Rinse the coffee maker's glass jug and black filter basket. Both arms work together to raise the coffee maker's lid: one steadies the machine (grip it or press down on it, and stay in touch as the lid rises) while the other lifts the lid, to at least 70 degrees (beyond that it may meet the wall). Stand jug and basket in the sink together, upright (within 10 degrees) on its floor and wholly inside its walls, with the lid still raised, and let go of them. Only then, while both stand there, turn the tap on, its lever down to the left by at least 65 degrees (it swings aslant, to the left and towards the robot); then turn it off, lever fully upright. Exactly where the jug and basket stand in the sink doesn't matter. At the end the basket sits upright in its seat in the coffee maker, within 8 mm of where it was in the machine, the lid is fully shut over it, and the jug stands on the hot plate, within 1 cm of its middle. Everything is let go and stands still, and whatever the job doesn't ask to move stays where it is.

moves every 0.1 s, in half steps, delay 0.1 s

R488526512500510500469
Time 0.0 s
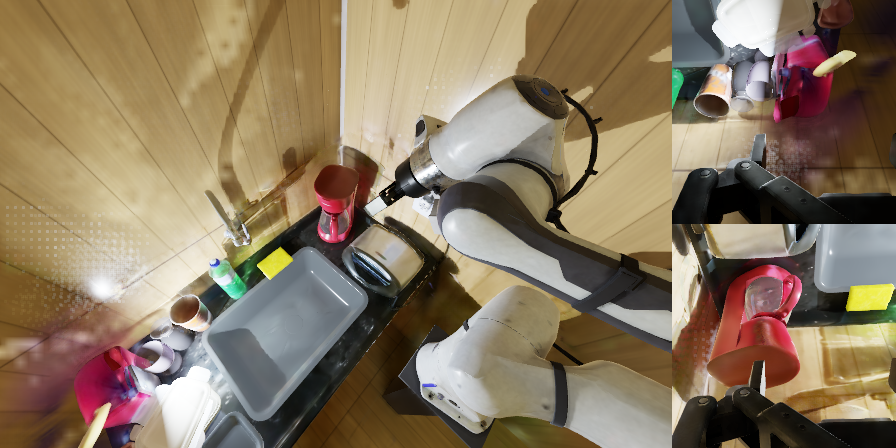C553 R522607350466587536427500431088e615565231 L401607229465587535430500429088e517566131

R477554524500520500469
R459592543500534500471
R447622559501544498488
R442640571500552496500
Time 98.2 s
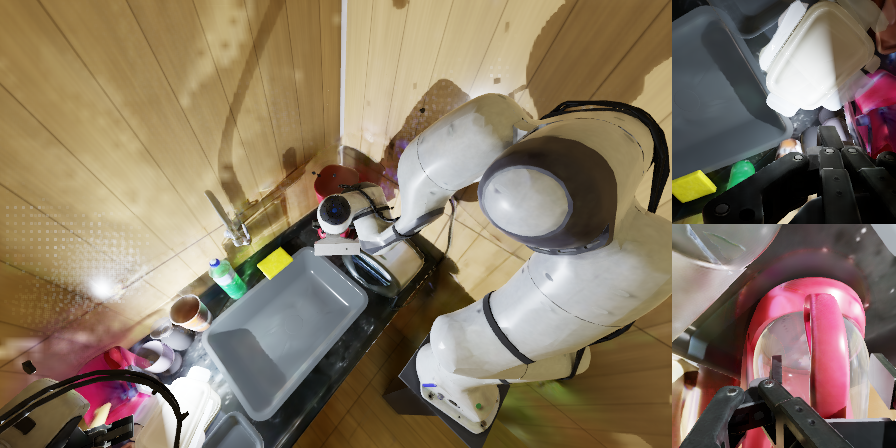C553 R495678385499586551400500498065e561544304 L410631246493598519406500465000e493546145

R504502498
R504500498
hold
R503480488
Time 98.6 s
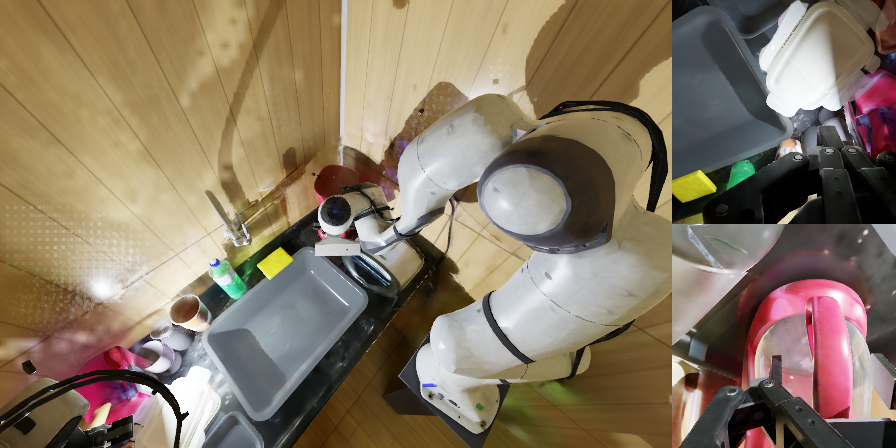C553 R496679385499586551400500498065e561544304 L410631246493598519406500465000e493546145

R502460476
R502442464
R508422458
R513402450506500494500
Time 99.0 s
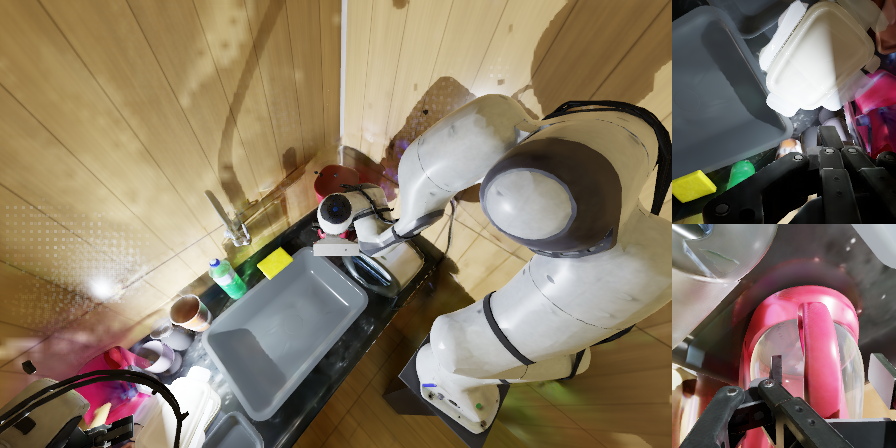C553 R494675382497588548400497499065e561542297 L410631246493598519406500465000e493546145

R519388444509500493500
R520388442509498493500
R521394445510498494500
R521422459510498494500
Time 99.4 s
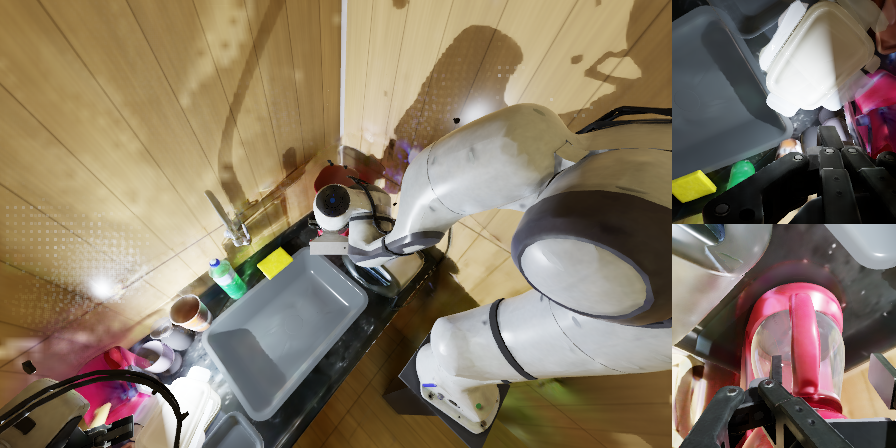C553 R493664375498588548400498498065e561539283 L410631246493598519406500465000e493546145

R524448475507500495500
R522472485505502496500
R518486492
R515488495
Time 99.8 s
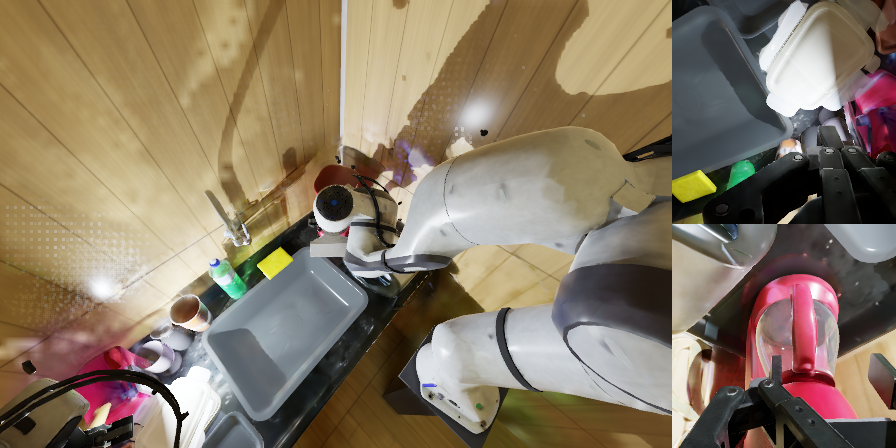C553 R494659373498586551400499498065e562539272 L410631246493598519406500465000e493546145

R512488495
R511486497
R507488495
R505490496
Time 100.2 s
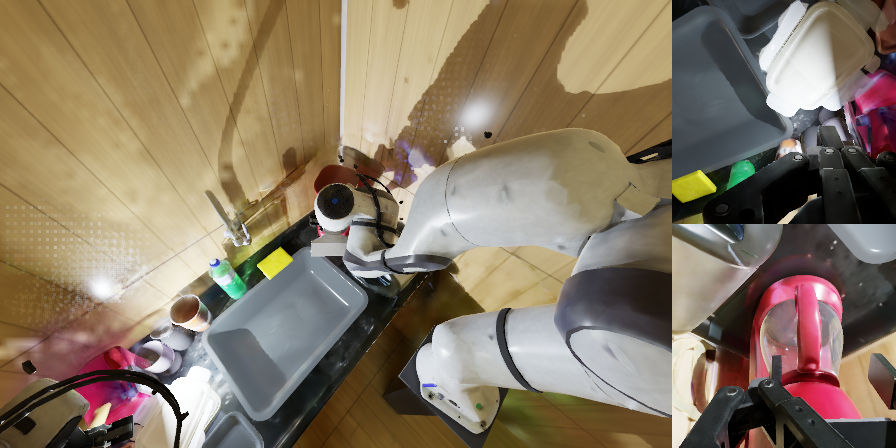C553 R495658373499586551400500499065e562539271 L410631246493598519406500465000e493546145

R504494498
hold
hold
hold
